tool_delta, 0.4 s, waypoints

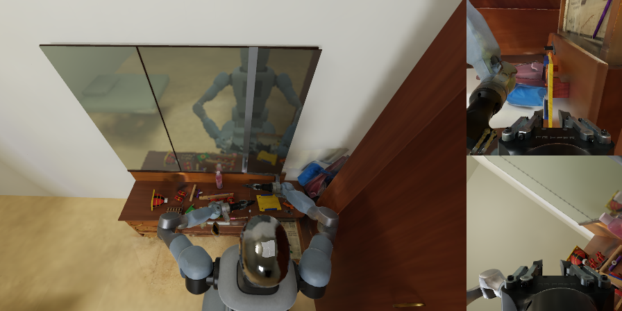R 71 1080 675, -100 -9 3, -5 81 58, 28. L 146 1226 628, 94 14 30, -14 99 0, 24. Camera 1340, 0 75 66, 100 0 0

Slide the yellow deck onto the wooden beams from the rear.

R500500500500500500501 L502500545501500498501
